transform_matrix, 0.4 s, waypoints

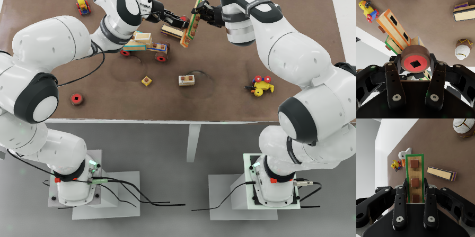R 528 -86 206, 50 69 -52, -5 -57 -82, 32. L 485 -30 209, 17 -76 -63, 77 50 -39, 52. Camera -275 -21 1153, 36 0 -93, 1 -100 0
right matrix: 0.867 -0.054 0.495 0.528 -0.433 -0.574 0.695 -0.086 0.246 -0.817 -0.521 0.206; gripper: 0.032
left matrix: -0.610 0.774 0.170 0.485 0.421 0.498 -0.758 -0.030 -0.671 -0.391 -0.630 0.209; gripper: 0.052

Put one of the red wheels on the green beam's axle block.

right matrix: 0.866 -0.050 0.498 0.529 -0.442 -0.542 0.715 -0.073 0.235 -0.839 -0.491 0.224; gripper: 0.000
left matrix: -0.616 0.775 0.141 0.478 0.435 0.484 -0.759 -0.037 -0.656 -0.406 -0.636 0.194; gripper: 0.012
